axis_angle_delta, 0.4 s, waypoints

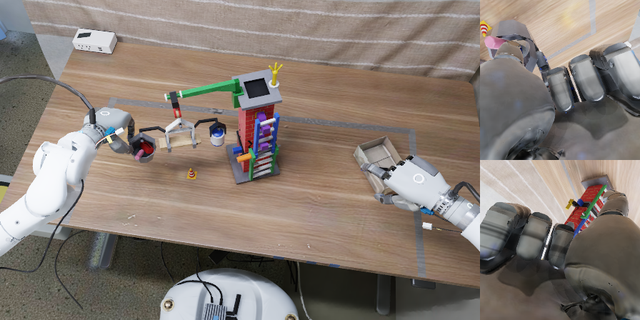R 463 -329 275, 47 26 -84, -65 -54 -53, 59, tips -56 -128 236, -53 -199 236, -20 -143 134, 1 -143 131, 21 -149 124. L 518 278 238, 2 7 -100, 96 27 4, 10, tips -61 155 216, -61 174 217, -32 149 122, -11 151 120, 9 156 112. Camera 32 -62 1116, 47 6 -88, 12 -99 0

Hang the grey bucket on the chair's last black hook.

right position: 0.0 0.0 0.0; gripper: 6.2; thumb: 0.0 0.0 0.0; index: 0.0 0.1 0.0; middle: 0.0 0.0 0.0
left position: 0.0 -0.6 -1.3; rotation: -0.89 -0.36 0.29 4.0; gripper: 0.0; thumb: 0.0 0.0 0.0
